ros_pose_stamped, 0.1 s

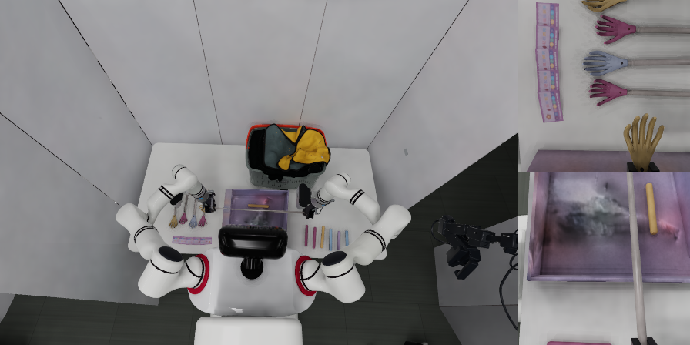R 313 -222 109, 0 22 -98, 100 -3 -1, 8. L 323 193 114, 0 -19 -98, 100 1 -1, 14. Camera -104 -16 1292, 46 1 -89, 2 -100 0
right_pose: {position: {x: 0.3128, y: -0.2218, z: 0.1088}, orientation: {x: -0.713, y: -0.692, z: -0.076, w: 0.079}}
right_gripper: {position: 0.0080}
left_pose: {position: {x: 0.3231, y: 0.1927, z: 0.1141}, orientation: {x: 0.700, y: 0.708, z: -0.069, w: 0.065}}
left_gripper: {position: 0.0141}

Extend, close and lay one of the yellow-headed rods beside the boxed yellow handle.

right_pose: {position: {x: 0.3139, y: -0.1672, z: 0.1110}, orientation: {x: -0.706, y: -0.698, z: -0.085, w: 0.089}}
right_gripper: {position: 0.0000}
left_pose: {position: {x: 0.3203, y: 0.1399, z: 0.1159}, orientation: {x: 0.707, y: 0.699, z: -0.077, w: 0.070}}
left_gripper: {position: 0.0000}
